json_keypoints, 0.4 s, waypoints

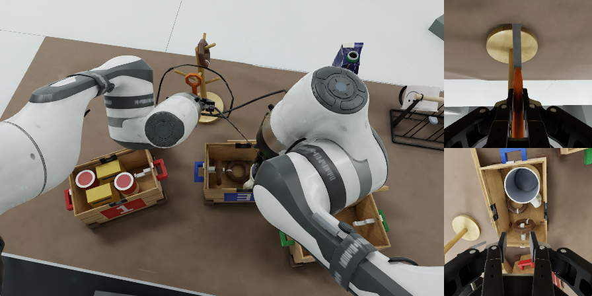R 458 -21 254, 18 20 -96, -98 -5 -20, 34. L 652 180 150, 71 6 -70, -6 100 2, 15. Camera 147 0 880, 44 9 -89, 19 -98 -1
{"right": {"points": [436.0, -45.8, 369.9, 484.1, -20.0, 259.7, 431.4, -22.7, 249.2]}, "left": {"points": [566.5, 172.9, 234.3, 650.6, 196.8, 150.3, 652.6, 162.3, 149.6]}}

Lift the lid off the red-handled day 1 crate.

{"right": {"points": [436.8, -45.1, 370.6, 485.3, -19.1, 260.6, 432.2, -21.9, 249.9]}, "left": {"points": [602.6, 167.6, 212.3, 688.2, 182.1, 128.8, 689.0, 162.0, 128.6]}}
